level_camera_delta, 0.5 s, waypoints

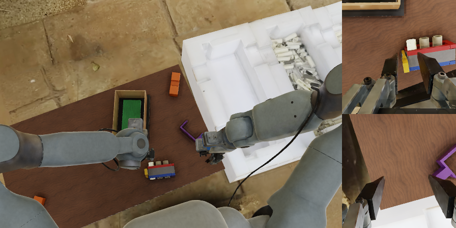R 126 1192 228, -26 97 -3, -13 0 99, 58. L -94 1156 206, 5 100 7, 100 -5 -1, 25. Camera 1447, 0 95 30, 100 0 0

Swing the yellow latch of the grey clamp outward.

R549500521500500500501 L520521476495490506499
